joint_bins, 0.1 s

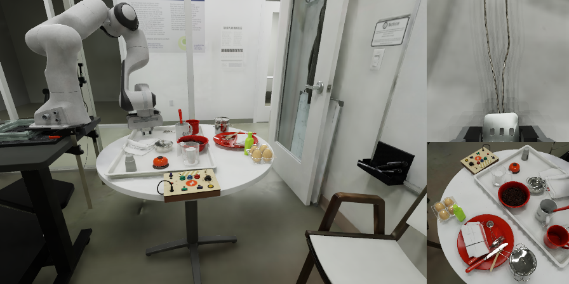R joints 52 57 -19 -133 -64 197 41, 281 249 37, 0 0 -100, 95 31 0, 28. Camera 441 -1025 441, 18 92 -35, 98 -19 0

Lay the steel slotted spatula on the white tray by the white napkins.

128 129 128 129 129 128 128 0
